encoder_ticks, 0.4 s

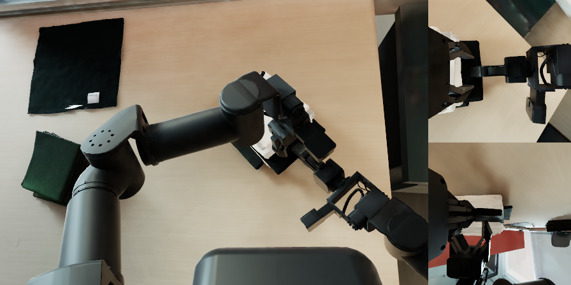R joints 16 -42 35 -111 70 0 -4, 322 -72 68, 71 64 -30, 22 20 95, 11. L joints -58 20 -85 -93 -15 20 -78, 339 -57 86, -21 -17 -96, -62 78 0, 67. Camera 153 7 923, 22 16 -96, 2 -99 -16
2234,1572,2445,790,2849,2053,1998,11,1385,2273,1075,985,1874,2277,1159,67

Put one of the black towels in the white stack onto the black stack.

2266,1547,2434,774,2844,2060,1976,0,1383,2273,1076,984,1874,2278,1158,66
